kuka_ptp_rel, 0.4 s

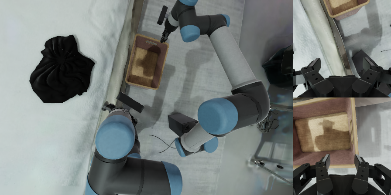R joints -179 -48 70 -105 -86 -60, 711 -84 387, -13 6 -99, 86 -48 -14, 50. L joints -204 -118 117 -88 -91 18, 320 250 611, -2 -1 -100, -67 -74 2, 85. Camera 418 221 1124, -11 -18 -98, -15 -97 20

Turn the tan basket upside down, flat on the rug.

R: PTP_REL {A1 0.78, A2 9.51, A3 -7.14, A4 -2.40, A5 0.31, A6 -2.77}
R: GRIP(50.0)
